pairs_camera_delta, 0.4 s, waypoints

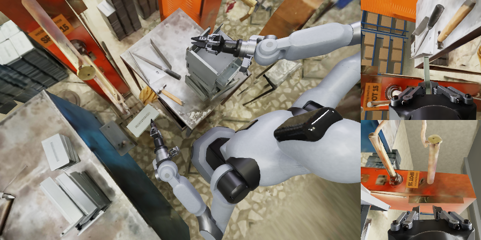R 56 -329 694, -96 -23 14, -11 -17 -98, 27. L -157 5 931, -33 -81 49, 28 41 87, 11. Camera 1048, 0 -18 -98

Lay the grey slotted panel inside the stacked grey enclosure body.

R: position x=+0 y=+0 z=+0 grip=+1 | L: position x=+85 y=-125 z=-68 rotation rx=+9.5 ry=-2.6 rz=+11.3 grip=-11
